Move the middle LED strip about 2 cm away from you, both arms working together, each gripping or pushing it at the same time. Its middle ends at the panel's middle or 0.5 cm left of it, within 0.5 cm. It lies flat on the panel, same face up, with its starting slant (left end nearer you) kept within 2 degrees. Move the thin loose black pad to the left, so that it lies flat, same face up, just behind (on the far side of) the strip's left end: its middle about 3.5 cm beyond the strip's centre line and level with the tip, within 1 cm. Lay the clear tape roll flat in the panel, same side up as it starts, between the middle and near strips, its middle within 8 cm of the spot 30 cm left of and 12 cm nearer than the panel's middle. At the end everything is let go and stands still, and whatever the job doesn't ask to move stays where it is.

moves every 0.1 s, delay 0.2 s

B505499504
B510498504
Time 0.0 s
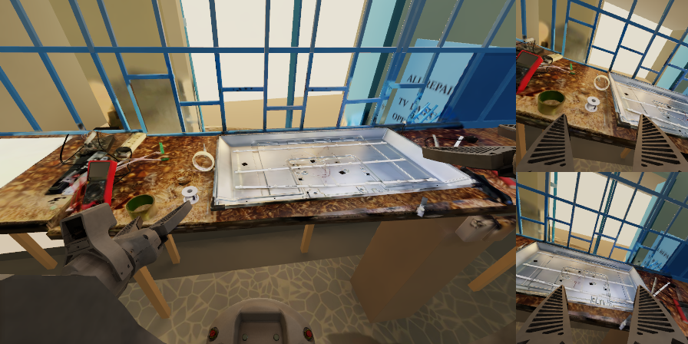C536 R592544335504537593595470508119e618561210 L444594339503536593594468509119e390536196 E500536

B515497504
B519496504
B521495504
B522494504
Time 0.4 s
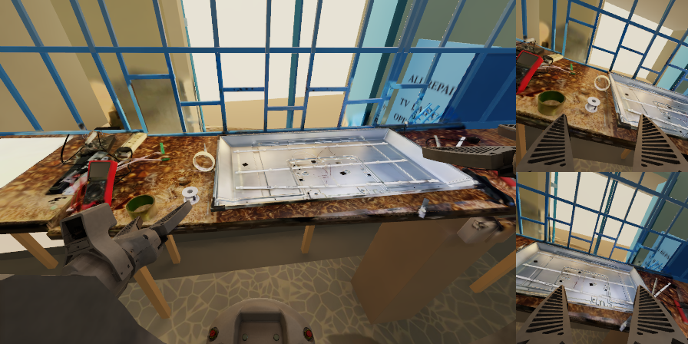C536 R592544342504537593595470508119e619561217 L444595345502536593594468510119e392536201 E500536

B522494505
B522494505
B523494505
B523494505
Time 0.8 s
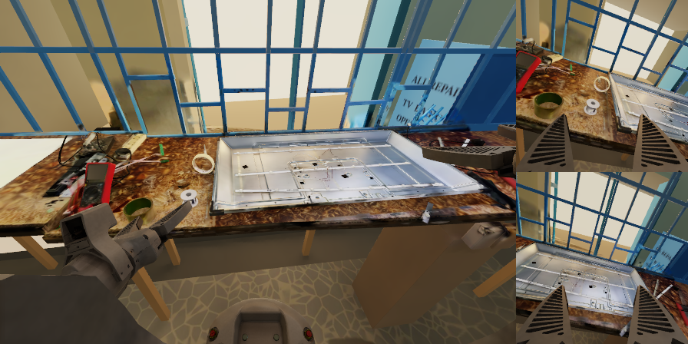C536 R593544338504537593595470508119e620560213 L445594342502536593594468510119e392535199 E500536

B523494504
B523494504
B522493504
B522493505
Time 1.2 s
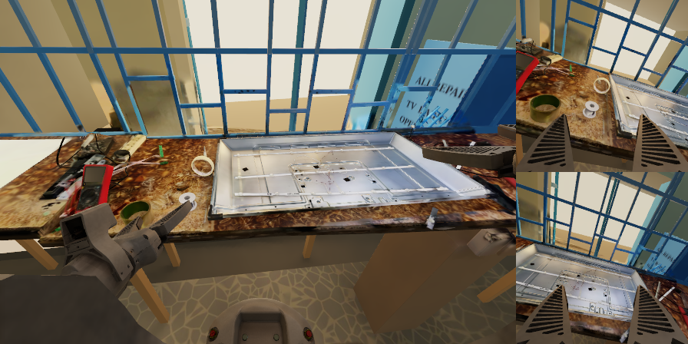C536 R591540341502537593595470510119e619556216 L443590342501536593594468511119e392531198 E500536

B522493505
B522494505
B522494505
B523494504
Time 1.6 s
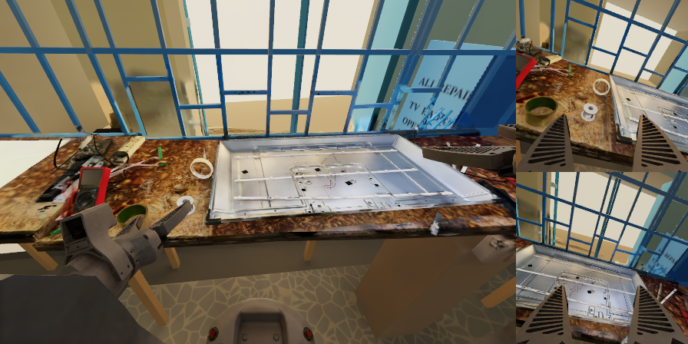C537 R592550332504537593595470508119e618567207 L444600336502536593594468510119e390541193 E500536

B523494504
B523494504
B523494505
B522494505
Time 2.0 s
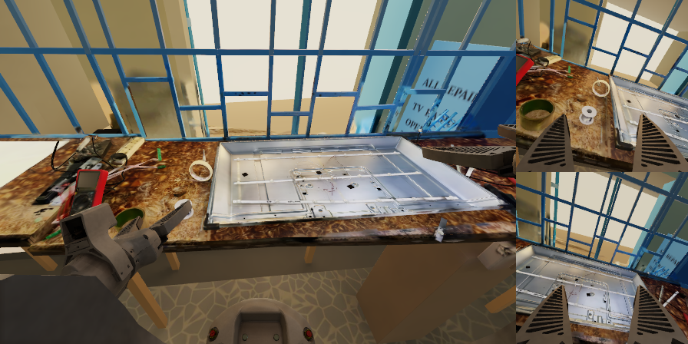C536 R593544337504537593595470508119e619561212 L445594340502536593594468510119e392536197 E500536

B522493505
B522493505
B522493505
B522493504
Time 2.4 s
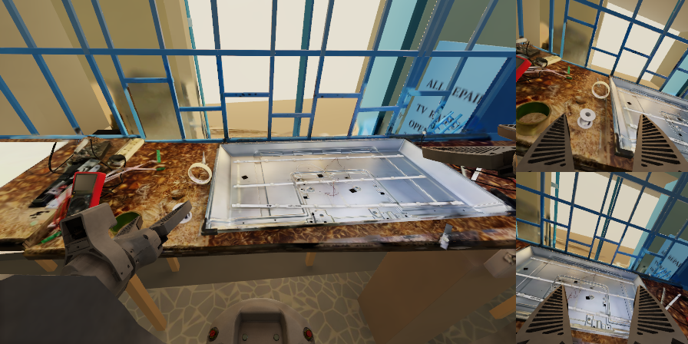C536 R595544336504537593595470508119e621560211 L447594340503536593594468510119e394535197 E500536

B522494504
B523494504
B523494504
B523494505
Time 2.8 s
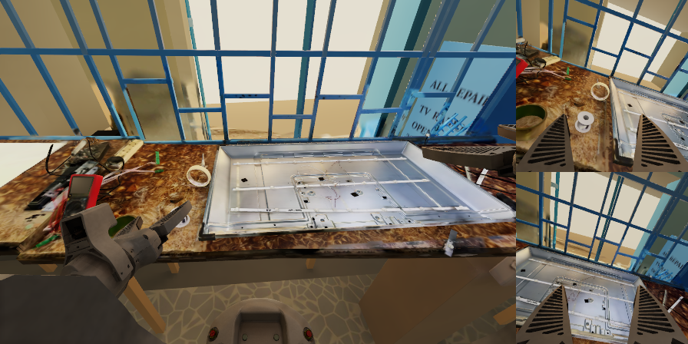C536 R593546336504537593595470508119e620563211 L445596339502536593594468510119e392538196 E500536

B523494505
B522494505
B522493505
B522493505
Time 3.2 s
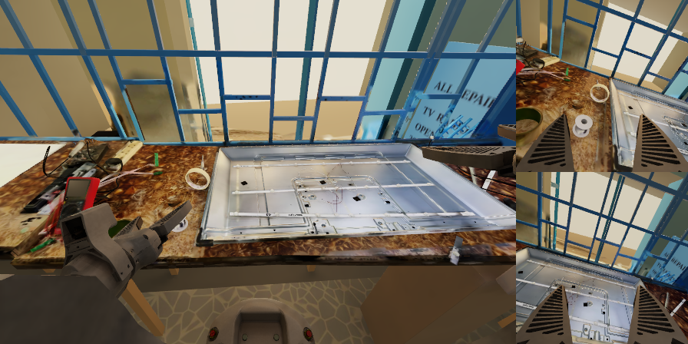C536 R594545337504537593595470508119e620562212 L446595341502536593594468510119e393537198 E500536

B522493504
B522493504
B522494504
B522494505
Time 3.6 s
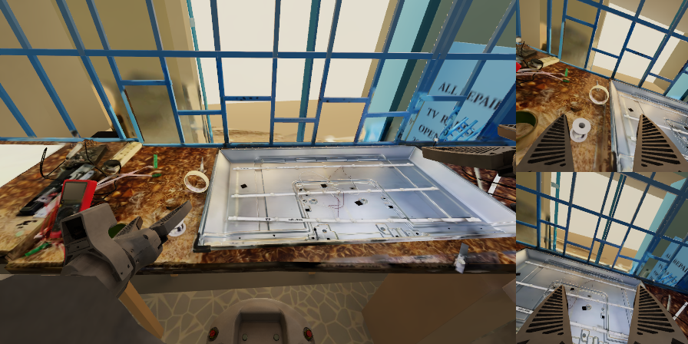C536 R592543334503537593595470508119e619560209 L444593337502536593594468510119e391535194 E500536

B523494505
B523494505
B523494504
B523493504
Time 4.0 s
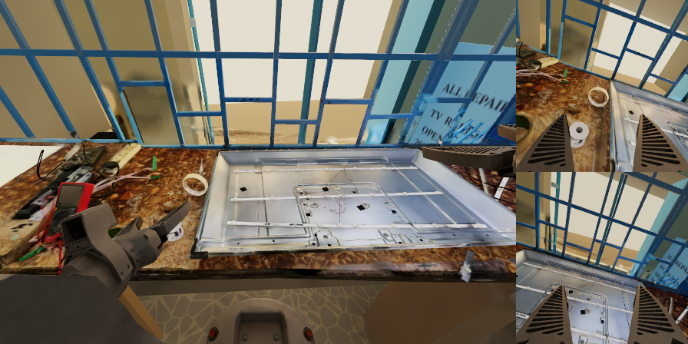C536 R591544336503537593595470509119e619561211 L443594338501536593594468511119e392536195 E500536

B522493504
B522493505
B522493505
B522494505
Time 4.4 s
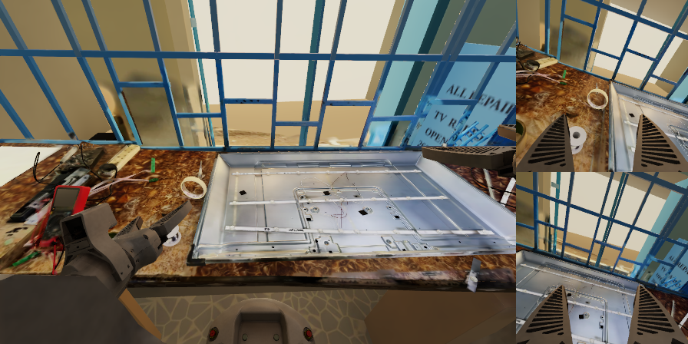C536 R592544338505537593595470507119e617561212 L444594343504536593595468509119e389536201 E500536

B522494505
B522494505
B522494504
B522493504
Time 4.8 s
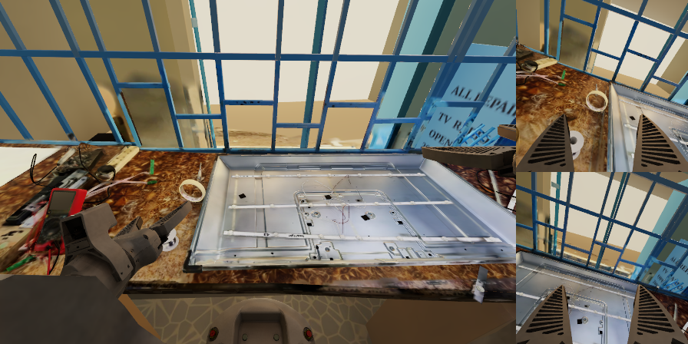C536 R598544335504537593595470508119e624560210 L450594339503536593594468510119e397535197 E500536

B523493504
B523493505
B523494505
B522494505
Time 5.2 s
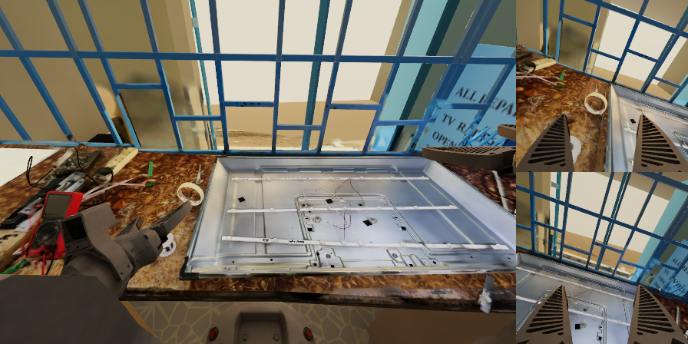C536 R595545338503537593595470509119e622562213 L447595340502536593594468511119e395536196 E500536

B517495503
B512496502
B508496501
B505497501
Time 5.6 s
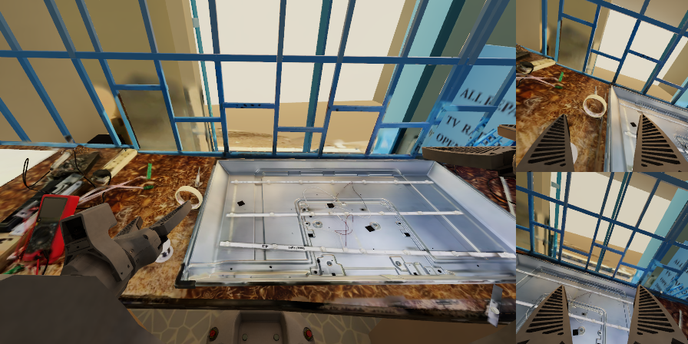C536 R592543341503537593595470509119e619560215 L444593343502536593594468510119e392535199 E500536

hold
hold
hold
hold
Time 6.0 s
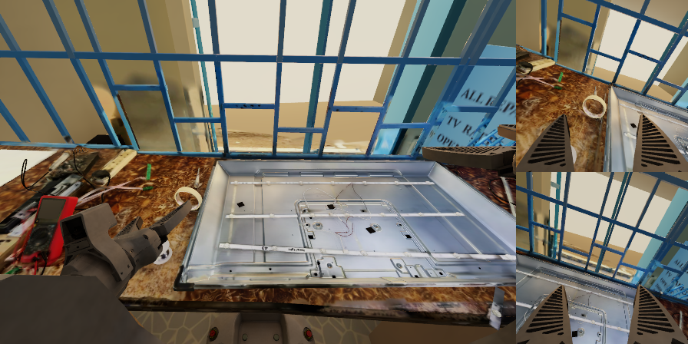C536 R594546335504537593595470508119e621562212 L446596339502536593594468510119e392537197 E500536

R501507508497496498494 L504500507498504503495
R503514516494493495494 L508501515496508506495
R505518524491489492486e521482529 L515500522495513508488
R504521529489487491489e522477531 L517500527493516510490e482501534
R503528529486486491484 L518501528493517512486e481499543
R504528528486486491490 L517500529494517512491
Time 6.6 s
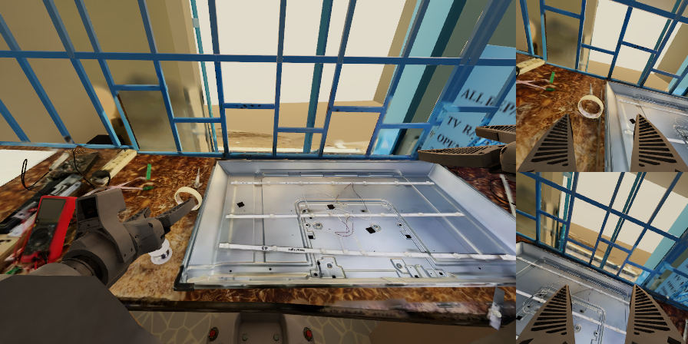C536 R596554344495547588590464524100e627558220 L449597346512545589598478498104e386536207 E500536

R503526527487486491484e517458510 L517501528493517512487
R501529526487485491490e515452507 L516501528493517512492
R501535523486485491483 L515501528494517512487
R502536521486485491489 L516502527494517512491
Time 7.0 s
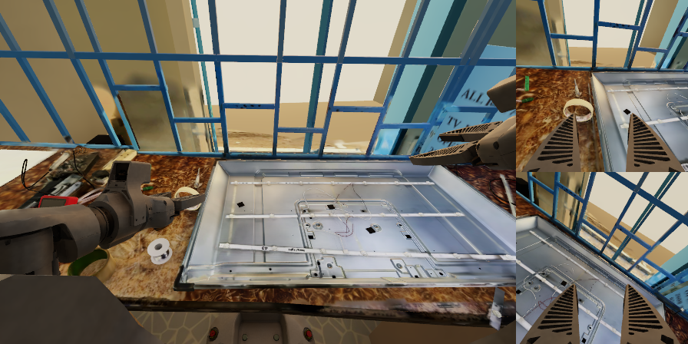C536 R599564356487563577578459547077e633546230 L455599357523557579597492477085e380530227 E500536

R502535519486485491484 L516503525493516512486
R502536517486486492490 L516503524493516512491
R502536515486486492484 L515503522493517512487
R502537514486486491490 L513492530495518513492e503516564
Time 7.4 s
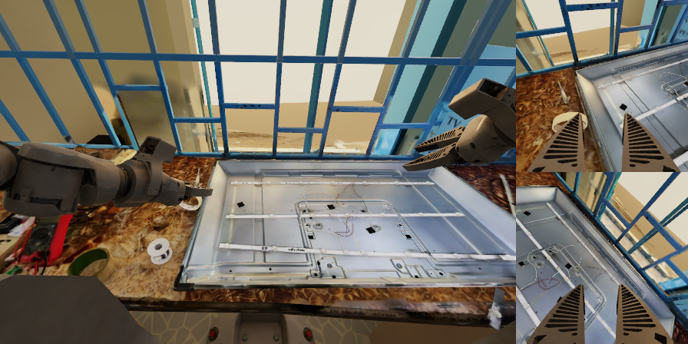C536 R602578365482579558559461571051e635534241 L463604364531570564590501456064e379522248 E500536

R503537510490485492487 L515486538495521515487e507539580
R500521506492491495493 L518482535496520513491e507533574
R502514510491492494500e498528543 L530480537494526515500e516531594
R504508520491489491500e497522557 L538480539493531518492e525520610
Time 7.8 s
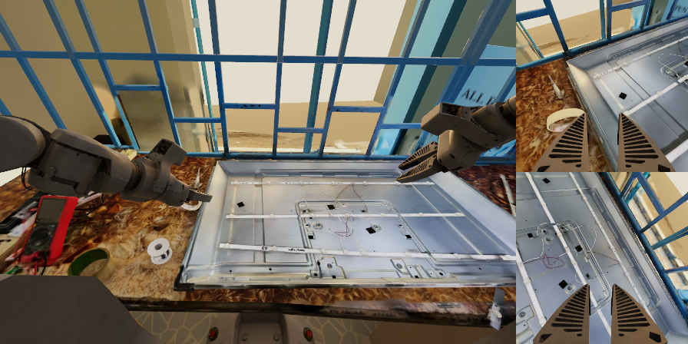C536 R603595365481588543544469584034e635533251 L460609366530575559587504451048e380526258 E500536

R507516525488484489500e494523569 L542481539492534521492e532490618
R510523527485479486500e494507575 L543482537491536523490e539462620
R511530528482475484500e492492582 L538482536491537525495e546440617
R512534527480472482500e490480587 L530484533490536527494e554428610
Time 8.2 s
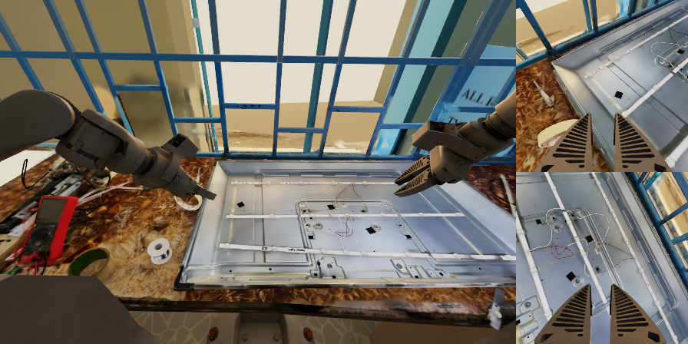C536 R604604364482592534538474589034e634540257 L470612372535582545574505432035e385531278 E500536

R514536526478469480500e487467591 L521485532490534528500e561419600
R515536524477468478500e484459593 L513486530491532528500e567414587
R518535521476466476500e480452594 L507487529492529527500e572415572
R521529518477465475500e479446591 L504486528494526524500e573423556
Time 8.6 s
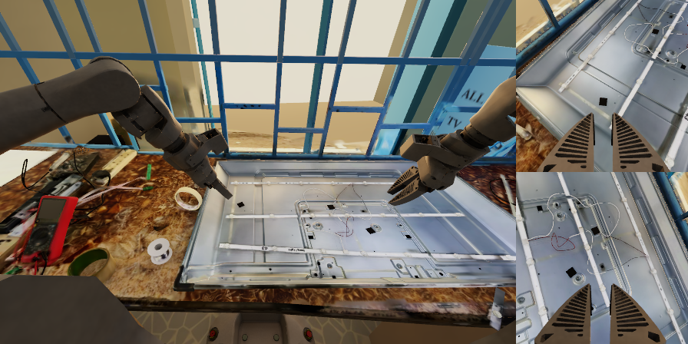C536 R604614366481595526532481593034e633543265 L480615375532591525550506414031e397521299 E500536

R527523515478465474500e478442587 L508486526496523520500e571438541
R533509514482469474500e481437575 L515485522498518513500e560460526
R540496513486473474500e485435562 L519495513497514508500
R546485513491479476500e489435549 L516502507496512507500
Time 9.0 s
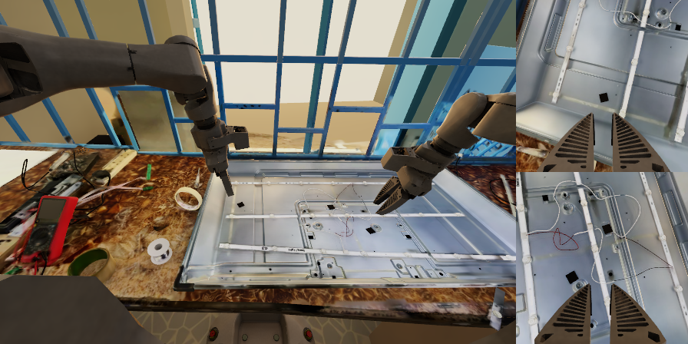C536 R598627367480597511517493598034e630543276 L481615381512599509521506402031e420502317 E500536

R548477513495484479500e493440535 L514505504495512507500
R544472515498489483500e496448524 L512504503496511506500
R533470517501494489500e498459515 L511503504497509505500
R515472520504498495500e499476508 L506502502499505503500
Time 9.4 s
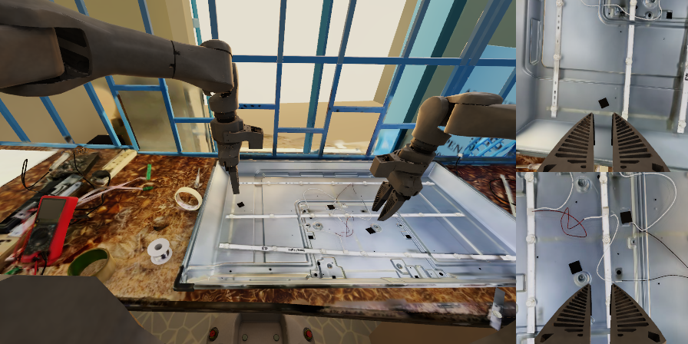C536 R606630365495600497500503600034e628534286 L486617382503600501505501400031e435497322 E500536

R500483514503499500500 L503500501
R498494505 Le504496500
R498497502
R498498501 L502499502
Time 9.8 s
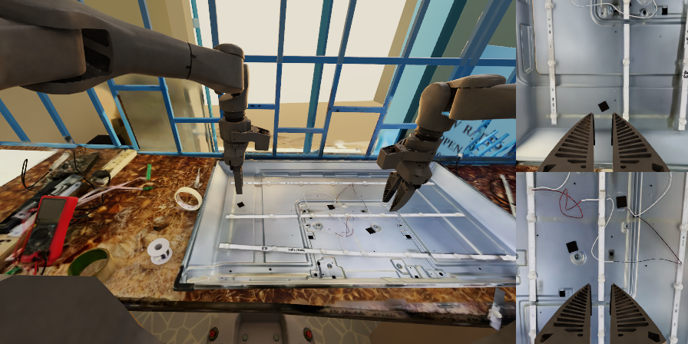C536 R610624370500600500497500600034e627527289 L487618382500600500501500400031e441497323 E500536

R498498501
R498498501
R499498501
hold
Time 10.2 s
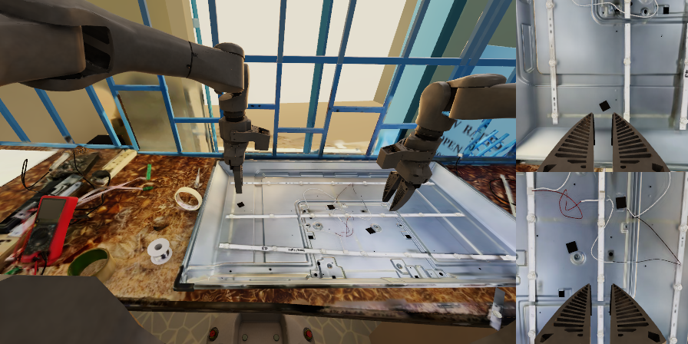C536 R610623370499600500497500600034e627527289 L487617383500600500501500400031e441496323 E500536

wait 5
L501508500500500500481
L503516499500500500481
L504524497499500500481
L504526497499499500490
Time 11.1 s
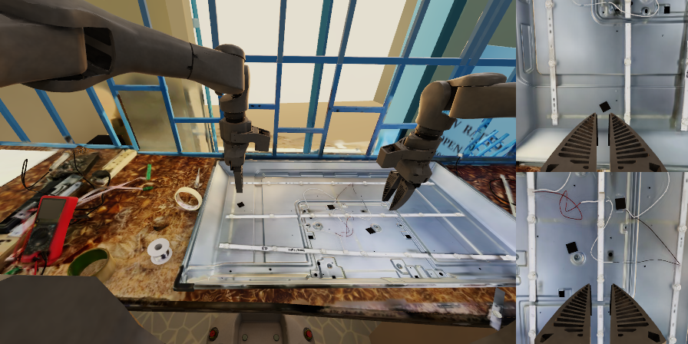C536 R610623370499600500497500600034e627526289 L488620383500600501501501400009e442498323 E500536

L504522498
L503518498
L502514498
L502512499
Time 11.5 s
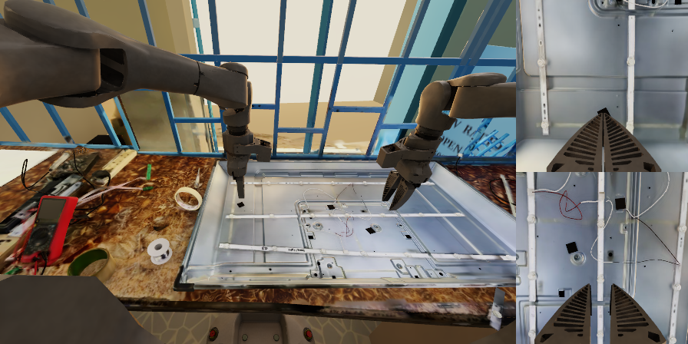C536 R610623370499600500497500600034e627526289 L489628382500600500502500400000e444503325 E500536

L502510499
L501507500
L501506500
L501506501
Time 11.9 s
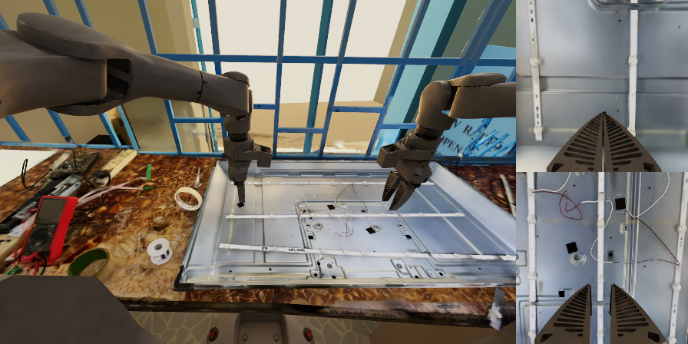C536 R610623370499600500497500600034e627526289 L489632382500600499502499400000e444505325 E500536

L501506501
L500506501
L500504501
L500503501
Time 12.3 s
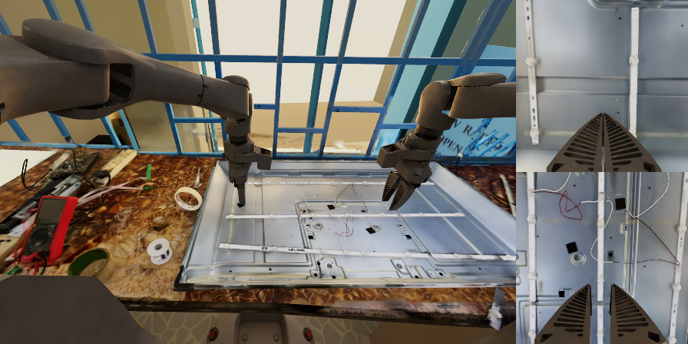C536 R610623370499600500497500600034e627526289 L489634382500600499502499400000e445507325 E500536

L500503502
L500503501
L500502501
hold
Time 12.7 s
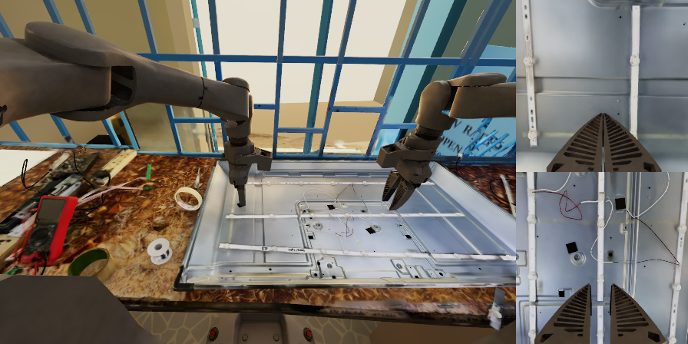C536 R610623370499600500497500600034e627526289 L489635382500600499502499400000e444507325 E500536

hold
L493501500
L486501500
L480501499
L479501499
L486501499
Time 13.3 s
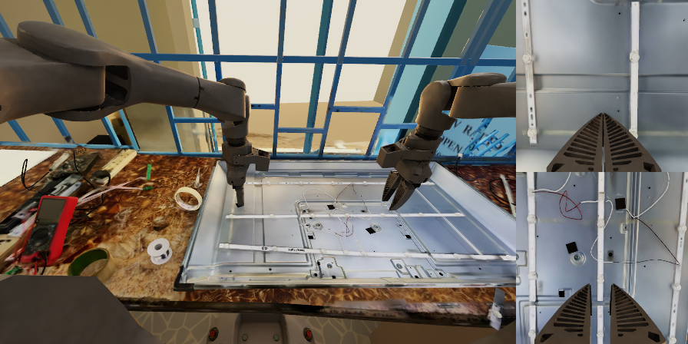C536 R610623370499600500497500600034e627526289 L486635382501600500501500400000e442507325 E500536

L487501500
L486501500
L485501499
L490501499
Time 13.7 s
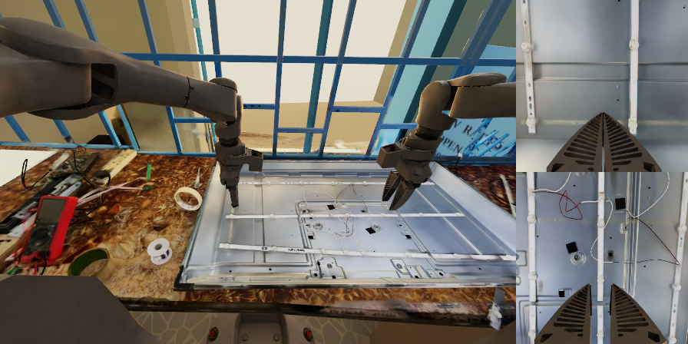C536 R610623370499600500497500600034e627526289 L481635381501600500501500400000e438506324 E500536

L491501500
L491501500
L491501499
L491501499
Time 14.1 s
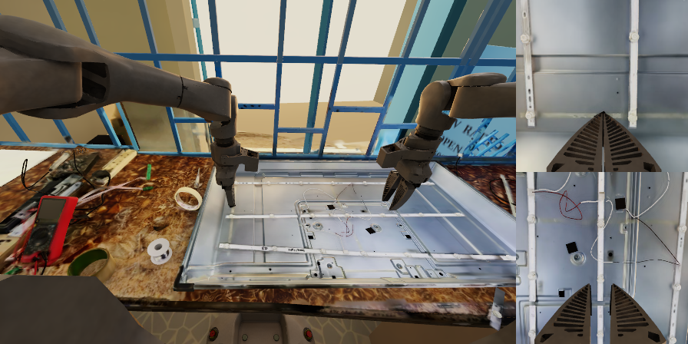C536 R610623370499600500497500600034e627526289 L479635381501600500502500400000e436506324 E500536

L491501499
L491501499
L494501500
L496501500
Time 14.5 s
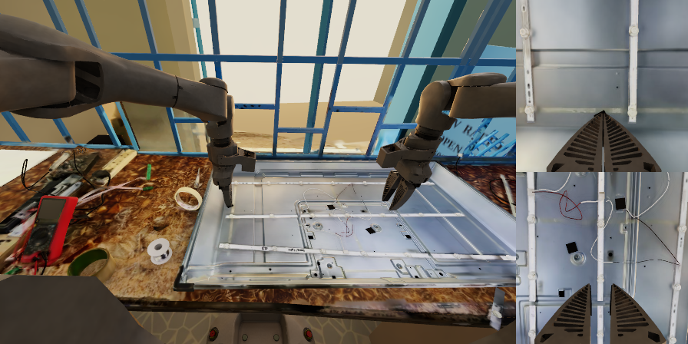C536 R610623370499600500497500600034e627526289 L477635381501600500502500400000e434505323 E500536

L496501500
L496501500
L497501500
L497501500
L497501500
L497501500
L497501500
L497501500
L497501500
L498501500
L498501500
L498501500
L498497500
L498494500
L501489499500500501514
L504486498500500500506
L519485494500500500514
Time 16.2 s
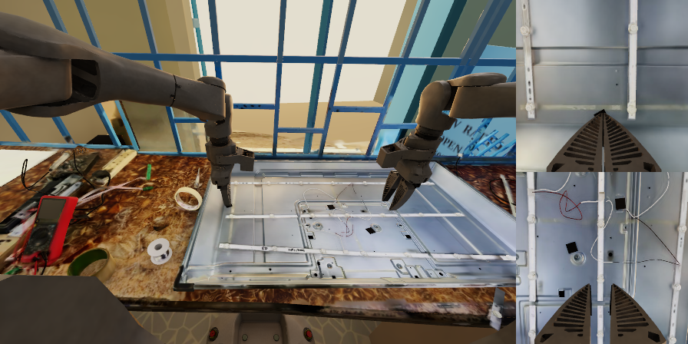C536 R610623370499600500497500600034e627526289 L476633381500600500501500400004e435504323 E500536

L531485490500500500509
L544490486500500500518
L551494484500500500513
L552499482499500500509
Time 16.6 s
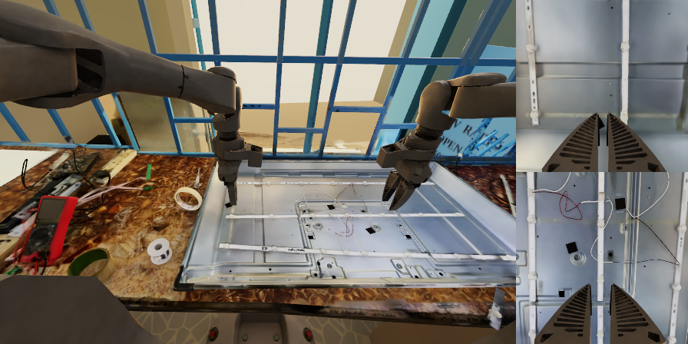C536 R610623370499600500497500600034e627526289 L487628378500600500502500400020e439502324 E500536

L551500482
L544502484
L537503486500499500500
L526503490
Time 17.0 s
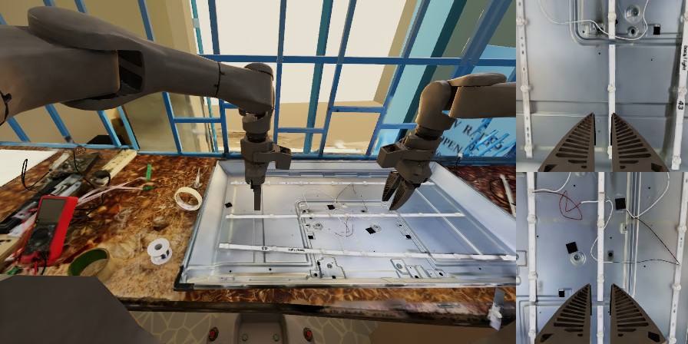C536 R610623370499600500497500600034e627526289 L506627372500600500502500400028e450503325 E500536

L518503492
L509501496e512498499
L504500498e507496499
L502498502
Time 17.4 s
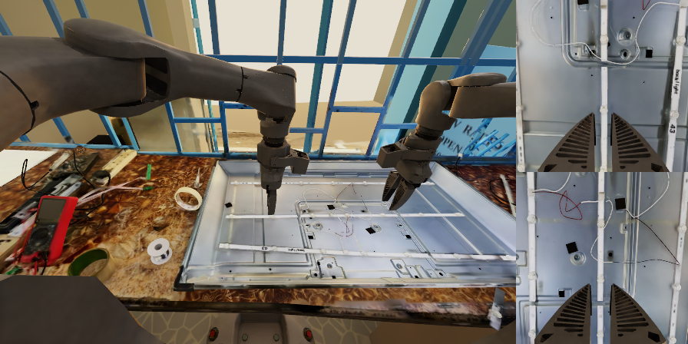C536 R610623370499600500497500600034e627526289 L514628368500600500503500400028e457505325 E500536

L502499501
hold
hold
hold
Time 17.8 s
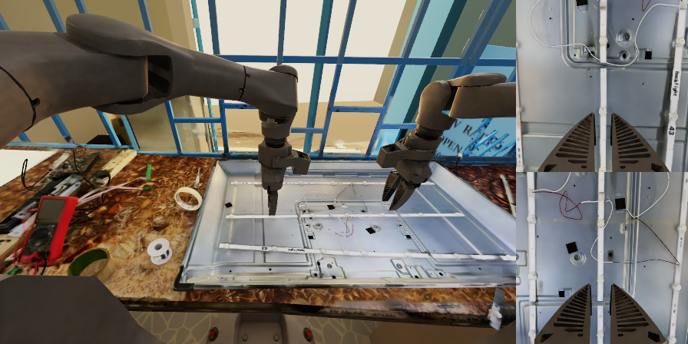C536 R610623370499600500497500600034e627527289 L514628369500600500503500400028e458505325 E500536

hold
R500505500500500500495 L501503500
R499509500500500500495 L501507499
R499511499 L500509499
R500511498500500500495 L500508499500500501495
R500511498500500500495e500493501 L500507500500500501495e507498499
R500511497e499491502 L500506501e506496499
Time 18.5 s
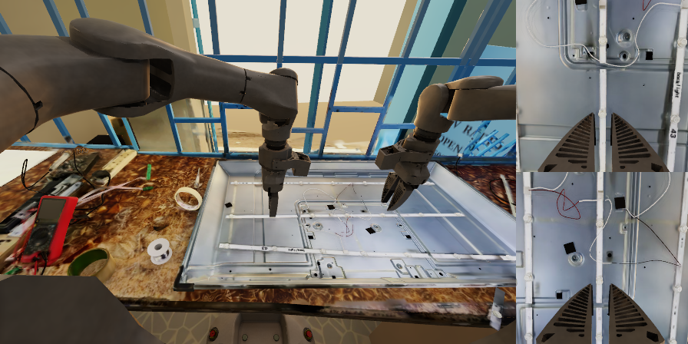C536 R610627370499600500497499600024e627526289 L514631368500600499503499400024e459505325 E500536

R499502505 L501502503
R499504503 L501502502
R500507499 L500504500
R501507498 L500504500
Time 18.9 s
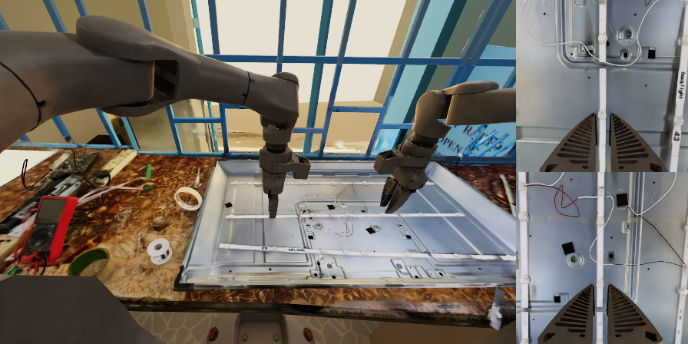C536 R609628371499600502497498600023e627525290 L514632369500600500503500400023e460505325 E500536

R501507497e499493503 L500504500
R500508497e499492503 L500503500e504495499
R499500505 L499503500e505494498
R500502503 L501499504
